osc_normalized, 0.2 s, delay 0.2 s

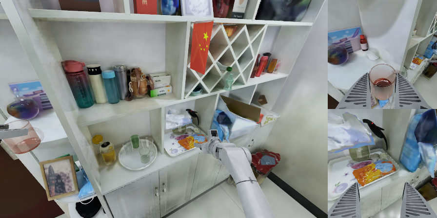R 522 -242 143, 77 -3 -64, -2 -100 2, 119. L 208 485 528, 82 -20 -54, -24 -97 0, 72. Base. Camera -104 27 788, 86 0 -51, 0 -100 0

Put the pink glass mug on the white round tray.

[0.000, 0.000, 0.000, 0.000, 0.000, 0.000, -0.99, -0.044, -0.210, -0.297, -0.017, 0.017, 0.026, -0.08, 0.000, 0.000, 0.004]
